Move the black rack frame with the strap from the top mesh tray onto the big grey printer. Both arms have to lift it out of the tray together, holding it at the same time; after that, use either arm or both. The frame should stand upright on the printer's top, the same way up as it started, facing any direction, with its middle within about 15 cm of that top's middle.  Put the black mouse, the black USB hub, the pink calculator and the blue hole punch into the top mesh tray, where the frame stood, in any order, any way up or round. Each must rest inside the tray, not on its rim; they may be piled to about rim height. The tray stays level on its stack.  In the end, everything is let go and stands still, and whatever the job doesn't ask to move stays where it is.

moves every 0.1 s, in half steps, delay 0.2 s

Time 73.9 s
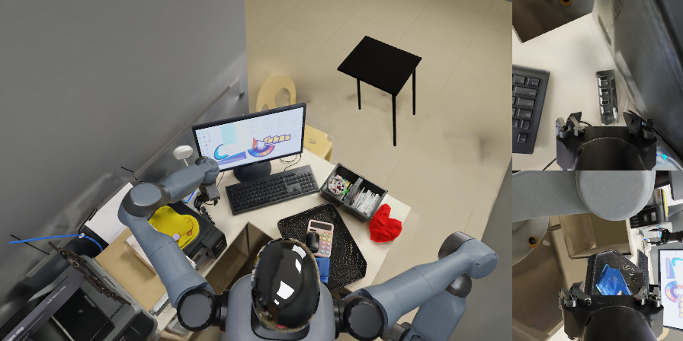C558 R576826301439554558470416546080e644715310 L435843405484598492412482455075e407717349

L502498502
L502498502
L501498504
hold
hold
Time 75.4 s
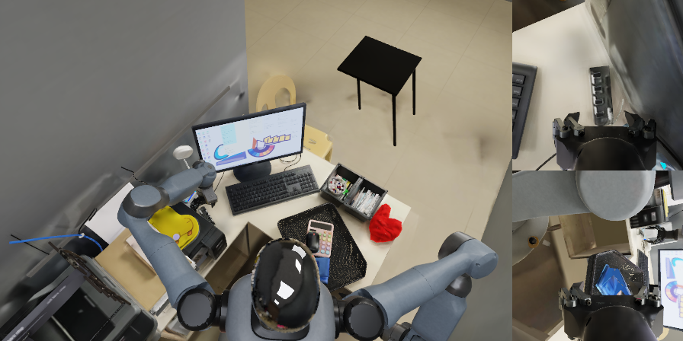C558 R576826301439554558470416546080e644715310 L433848404484598493412482456082e407720348

L497508495500500500460
L498504498500500500460
L497504495498500500460
L497504495498500502469
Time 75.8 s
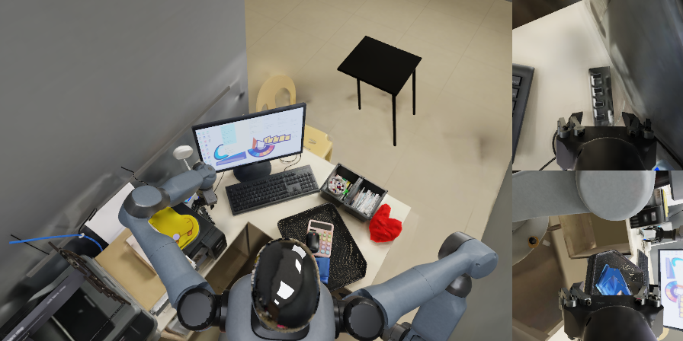C558 R576826301439554558470416546080e644715310 L433850404484598493412482456071e407721349

L496504497500500502480
L498504498500500500482
L498502498500500500482
L498502498500500500482
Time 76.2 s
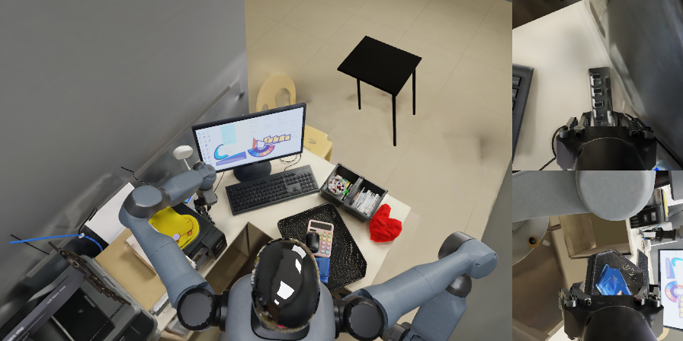C558 R576826301439554558470416546080e644715310 L433850404484598493412482456039e407721349

L498490498
L498478498
L500470500
L502468502
L502468500
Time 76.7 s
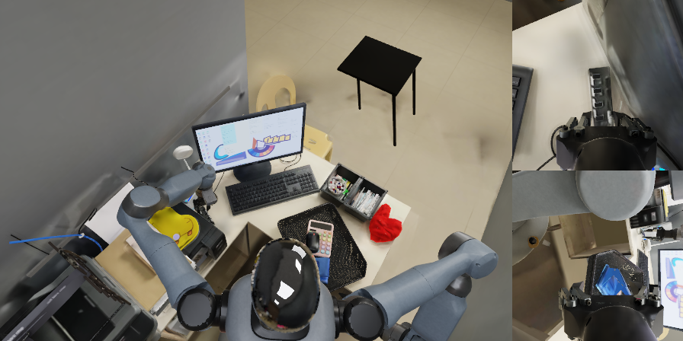C558 R576826301439554558470416546080e644715310 L432848403483598493412482456039e406719348

L504468503
L504480503
L502492502
hold
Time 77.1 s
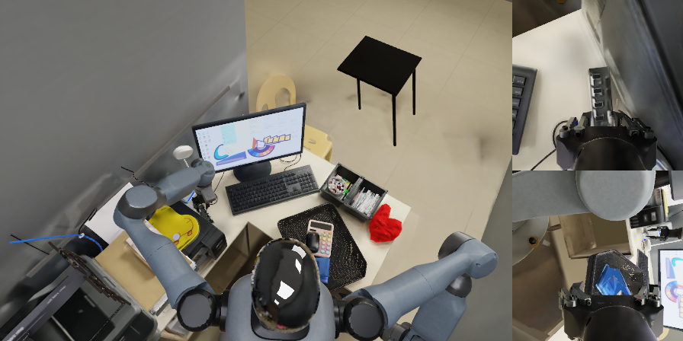C558 R576826301439554558470416546080e644715310 L432843403483598493412482456039e405717347

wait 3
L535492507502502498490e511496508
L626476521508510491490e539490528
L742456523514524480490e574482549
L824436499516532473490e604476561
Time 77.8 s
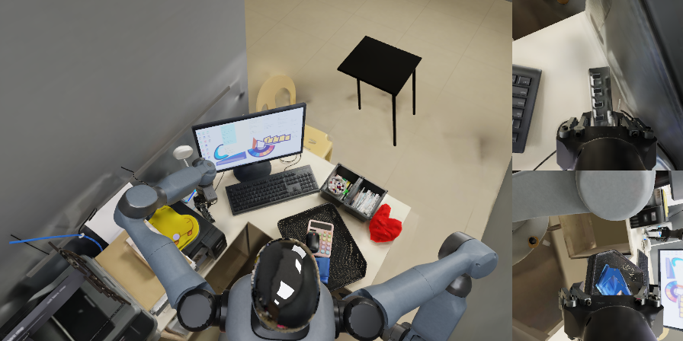C558 R576826301439554558470416546080e644715310 L438841405484599494412483456039e407716348

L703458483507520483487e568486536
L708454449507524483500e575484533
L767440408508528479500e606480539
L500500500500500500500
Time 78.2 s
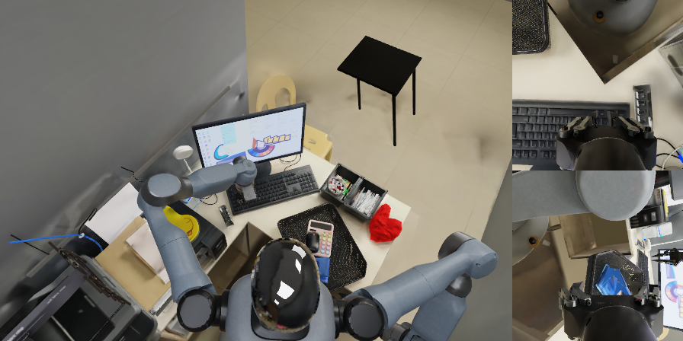C558 R576826301439554558470416546080e644715310 L488831405499600504404500471021e422712357

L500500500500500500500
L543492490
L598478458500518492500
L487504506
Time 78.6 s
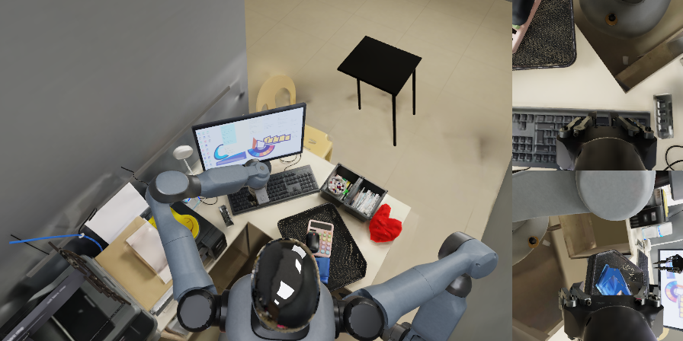C558 R576826301439554558470416546080e644715310 L507827399504600507403506476021e428711359

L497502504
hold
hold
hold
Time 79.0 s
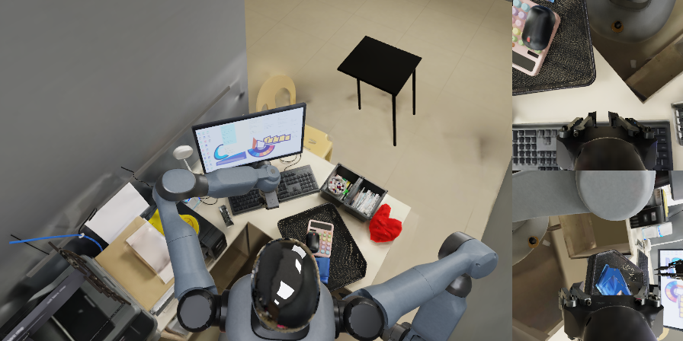C558 R576826301439554558470416546080e644715310 L512826397506600507402507479021e431710360

L468512506502496502500e483500495
L389540517507488507500e441498476
L304568512510480512500e399498456
L271578485507478514500e384500438
L299570456504482511500e396502437
L376546455501488506500e434502454
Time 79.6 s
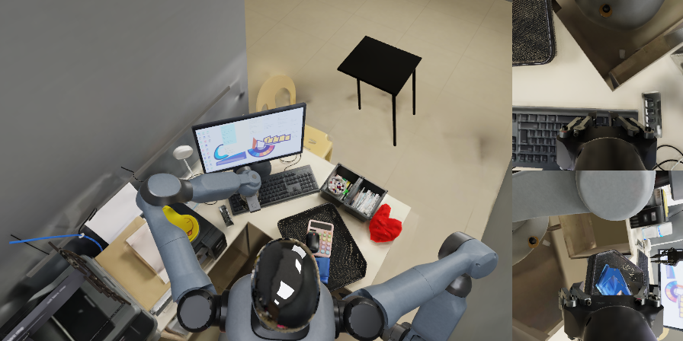C558 R576826301439554558470416546080e644715310 L484835400499599513405503470021e420711355

L456516475e475500481
L497500495
L504496503
hold
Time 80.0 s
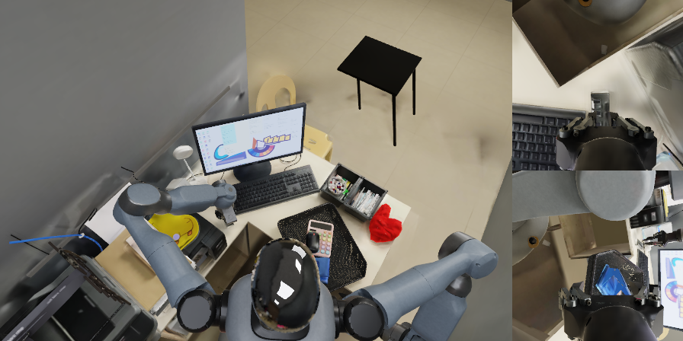C558 R576826301439554558470416546080e644715310 L461844394493599513407499463021e407711347

hold
L502498500500500500520
L502500498500498500520
L503508496500498500528
L503516496500498500518
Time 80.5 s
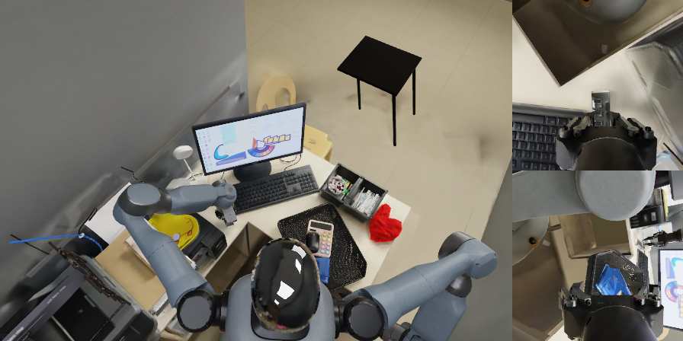C558 R576826301439554558470416546080e644715310 L462843394493599513407499462032e407711347

L503526496500500500510
L500530500
L496522497
L496520499
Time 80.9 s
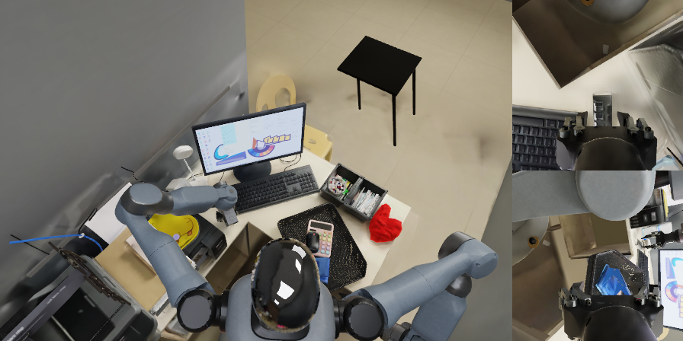C558 R576826301439554558470416546080e644715310 L462847394494599514407499462054e408713348

L498526500
L498520500500498500466
L496508499498498500466
L498502500500500500476
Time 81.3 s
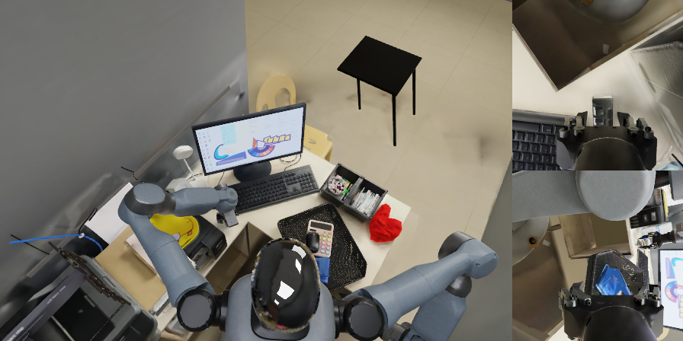C558 R576826301439554558470416546080e644715310 L462851394494599514407499462049e409715349

L498502500500500500484
L500502498500498500484
L500502498500498500484
L498490498
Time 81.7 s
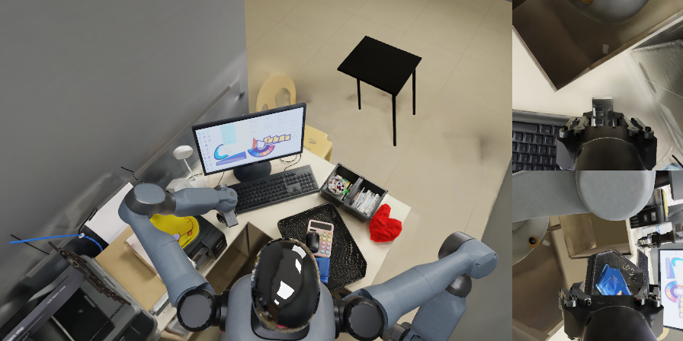C558 R576826301439554558470416546080e644715310 L462851394494599514408499462037e409715350

L500478498
L502468502
L501466504
L502468502
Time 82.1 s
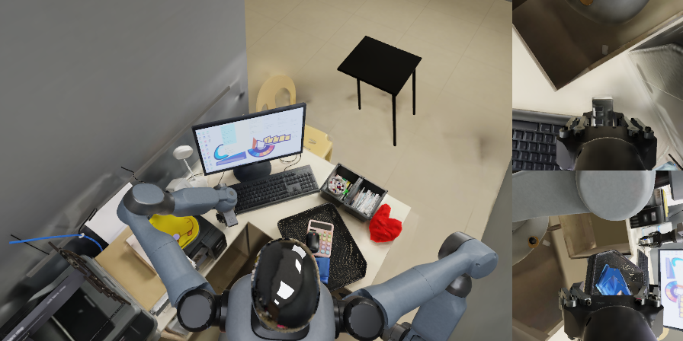C558 R576826301439554558470416546080e644715310 L462849393493599513408499461037e408714349

L502480502
L502480500
L500474500
L502468502
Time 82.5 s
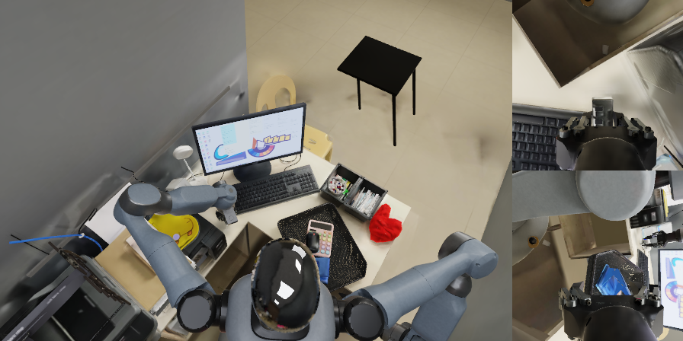C558 R576826301439554558470416546080e644715310 L462844393493599513408499461037e407711347

L502468502
L502468502
L502480502
L502490502
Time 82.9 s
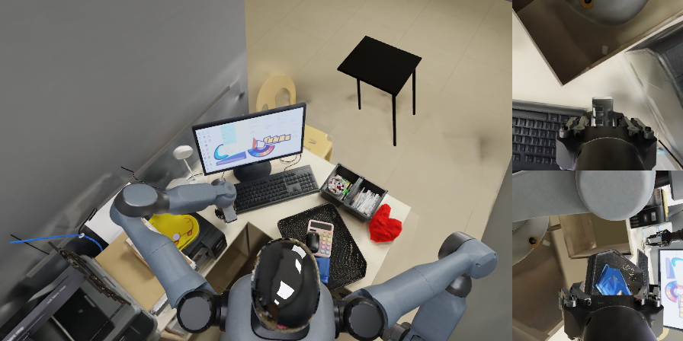C558 R576826301439554558470416546080e644715310 L462838393493599513408499461037e406709346

hold
hold
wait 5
L536494501500512498490e516500513
L629476497505540497490e553504541
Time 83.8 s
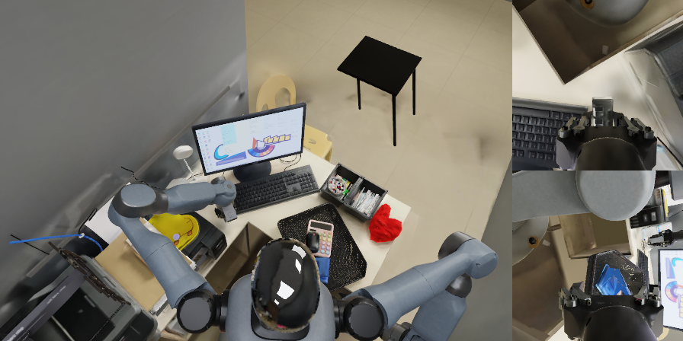C558 R576826301439554558470416546080e644715310 L462836394493599513408499461037e406708346

L740458474508572491490e600510571
L810446425509590485490e633520581
L813440382509592484490e643528571
L764442360505580483490e628530552
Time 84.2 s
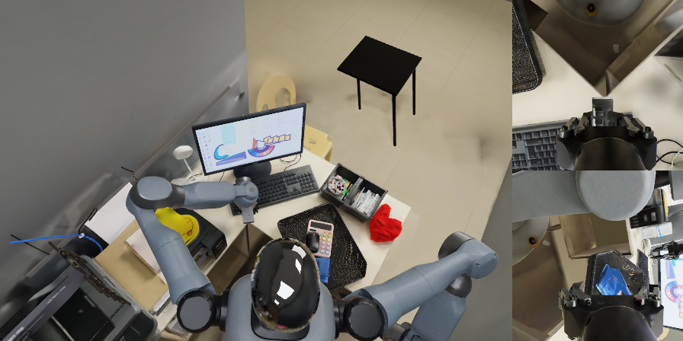C558 R576826301439554558470416546080e644715310 L496829391503598519400504497037e419708354

L663460396503550486490e582522528
L560486455501520494490e531510510
L508500489
hold
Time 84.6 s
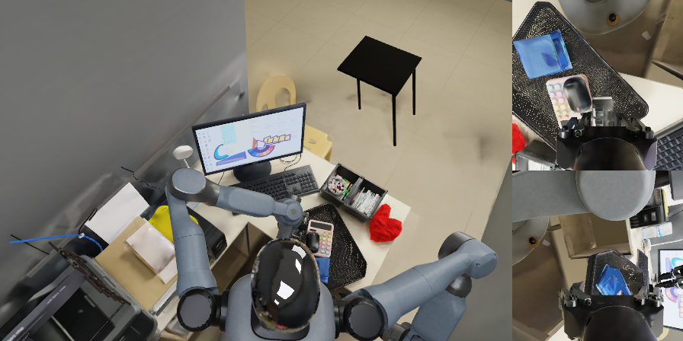C558 R576826301439554558470416546080e644715310 L542819370522596517411513543037e441713364

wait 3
L500514498
L500526498
L500532498
L502530500
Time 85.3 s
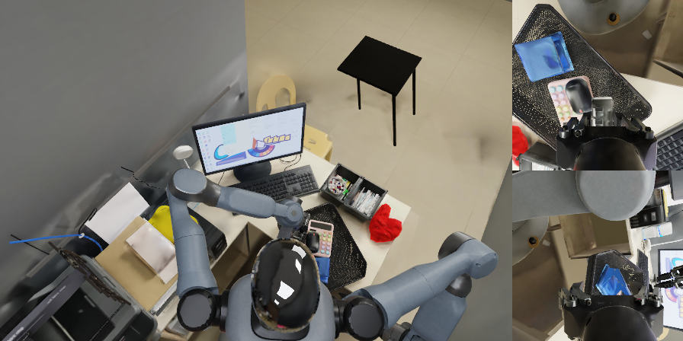C558 R576826301439554558470416546080e644715310 L542821369523596517411513544037e441714364

L502528502e501534504
L500530502e499538504
L500530500
L500528500
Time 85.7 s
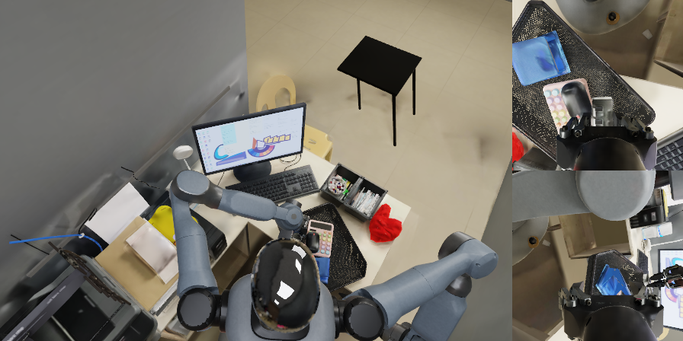C558 R576826301439554558470416546080e644715310 L542827369523596517411513545037e442719365

L500528500
L500530500
L502530500e500536500
L502530500e500538500
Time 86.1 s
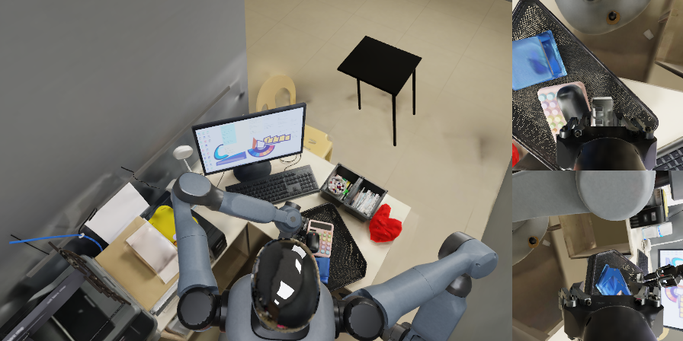C558 R576826301439554558470416546080e644715310 L542832369523596517411513544037e442723365

L500530498
L500528502
L500522502
L502520500
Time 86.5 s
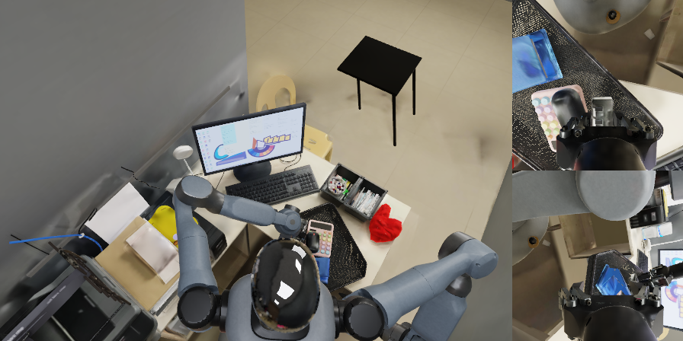C558 R576826301439554558470416546080e644715310 L542838369523596517411513544037e443729365

L502520500
L500518500
L500508502500498500515
L502502500500500500515
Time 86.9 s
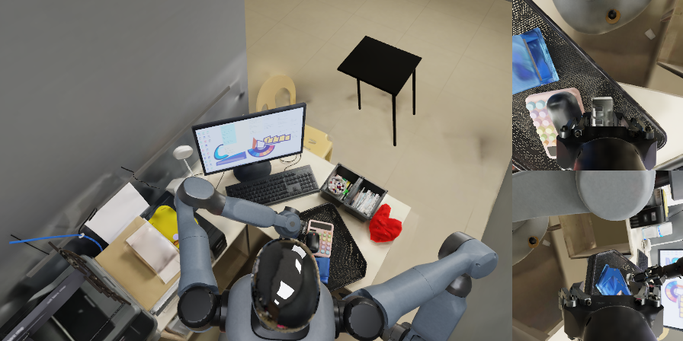C558 R576826301439554558470416546080e644715310 L542842369523596517411513544037e443731365

L502502500500500500513
hold
hold
hold
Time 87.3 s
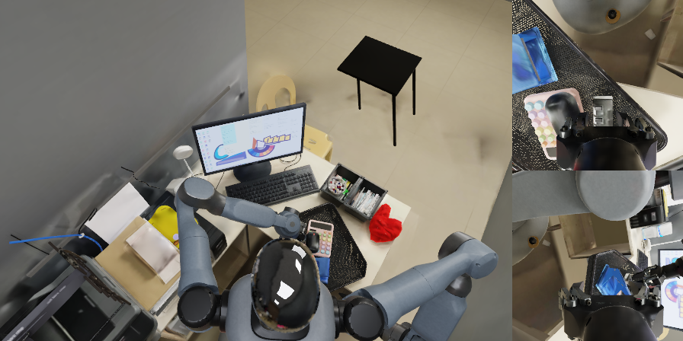C558 R576826301439554558470416546080e644715310 L542843369523596517411513544050e443732365

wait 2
L500488500
L500476500
L502466502
L500466502
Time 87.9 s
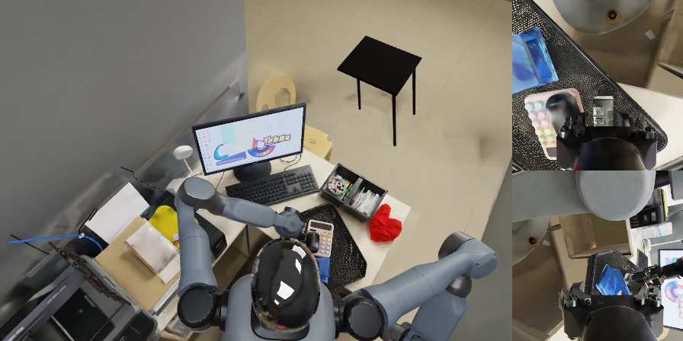C558 R576826301439554558470416546080e644715310 L542843369522596517411513544052e444732365

L500468502
L500470502
L500480500e492502498
L500490500e494508499
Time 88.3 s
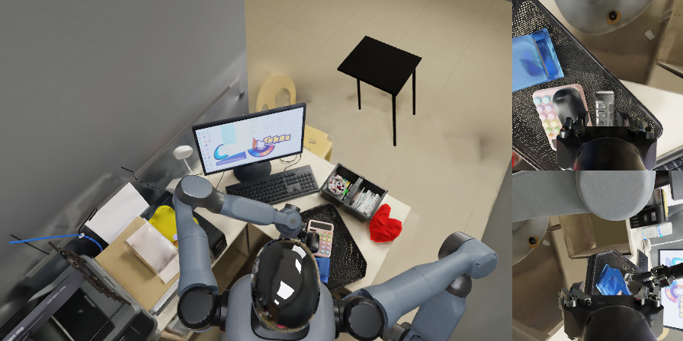C558 R576826301439554558470416546080e644715310 L542836369522596517411513544052e442728365

hold
hold
hold
hold
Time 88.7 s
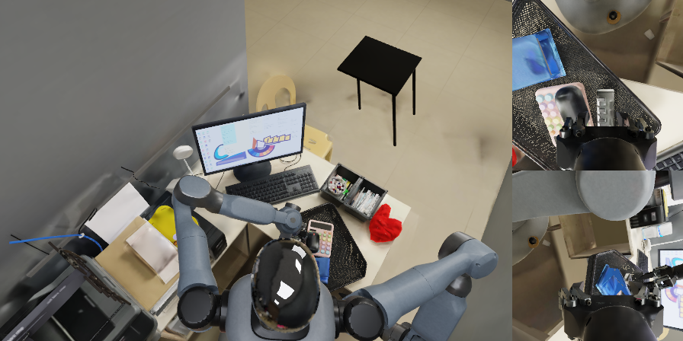C558 R576826301439554558470416546080e644715310 L542834369523596517411513544052e442728365

hold
hold
hold
hold
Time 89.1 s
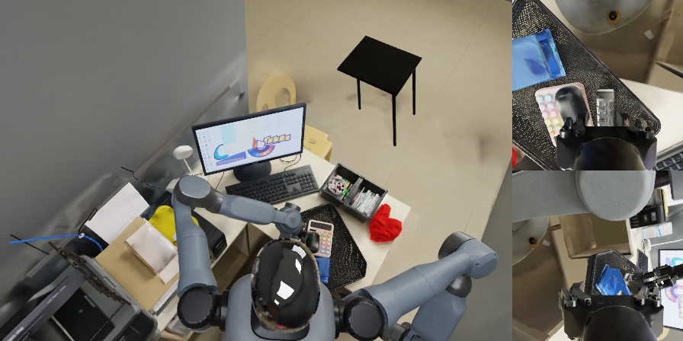C558 R576826301439554558470416546080e644715310 L542834369523596517411513544052e442728365

hold
hold
hold
hold
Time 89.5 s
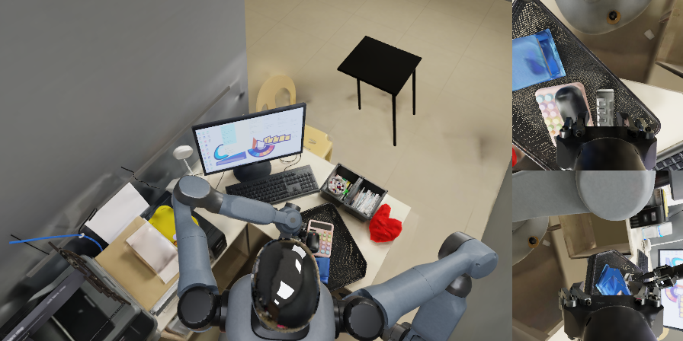C558 R576826301439554558470416546080e644715310 L542834369523596517411513544052e441728365

hold
hold
hold
hold
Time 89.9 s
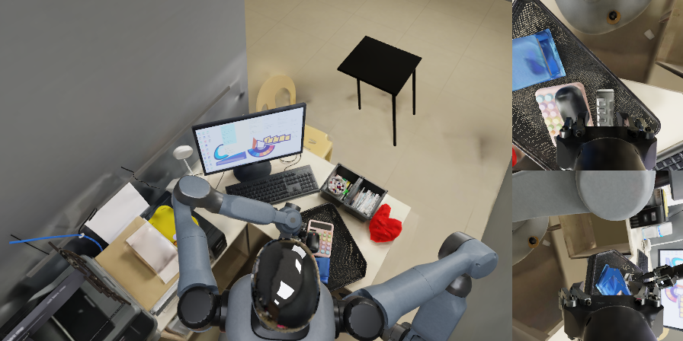C558 R576826301439554558470416546080e644715310 L542834369523596517411513544052e441728365

done
